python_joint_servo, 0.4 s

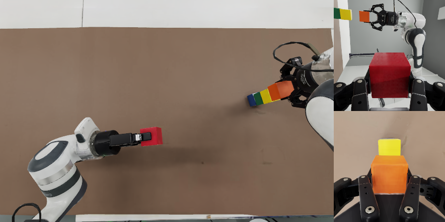R joints 3 5 2 -102 -2 108 83, 590 -359 217, 0 -4 -100, -97 -23 1, 50. L joints -19 3 1 -143 -116 88 54, 452 46 241, 13 -96 27, 5 27 96, 49. Camera 465 5 752, 12 -1 -99, -1 -100 1
right.servo_j([0.049, 0.092, 0.034, -1.787, -0.041, 1.883, 1.451])
right.gripper.move(0.050)
left.servo_j([-0.335, 0.060, 0.025, -2.499, -2.025, 1.533, 0.947])
left.gripper.move(0.049)

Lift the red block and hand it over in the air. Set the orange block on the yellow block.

right.servo_j([0.010, 0.122, 0.012, -1.846, 0.005, 1.973, 1.350])
right.gripper.move(0.010)
left.servo_j([-0.419, 0.277, -0.094, -2.330, -2.238, 1.362, 1.116])
left.gripper.move(0.009)
